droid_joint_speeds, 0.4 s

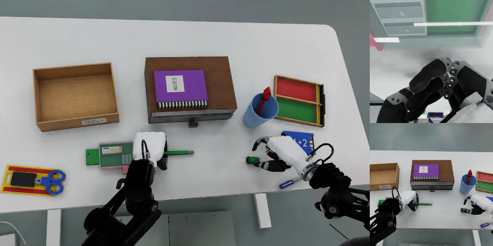R joints 45 -48 0 103 -84 -20 -25, 361 -155 38, 2 77 -64, 100 -3 0, 34, tips -45 120 185, -47 175 203, -49 123 148, -68 130 138, -87 137 128. L joints -11 6 -53 -93 126 -20 35, 381 94 7, 2 -61 -80, 100 4 0, 8, tips 36 118 188, 39 165 199, 43 125 148, 65 130 140, 85 134 133. Camera 136 203 911, 34 -17 -92, -4 -99 17

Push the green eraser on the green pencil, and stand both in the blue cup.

[-0.03, 0.05, -0.02, -0.06, -0.02, -0.04, 0.02, 0.57, 0.000, 0.000, 0.000, 0.000, 0.000, 0.000, 0.000, 0.000, 0.000, 0.000, 0.000, 0.000, 0.000, 0.000, 0.000, 0.00, 0.00, 0.00, 0.00, 0.00, 0.00, 0.00, 1.00, 0.000, 0.000, 0.000, 0.000, 0.000, 0.000, 0.000, 0.000, 0.000, 0.000, 0.000, 0.000, 0.000, 0.000, 0.000]
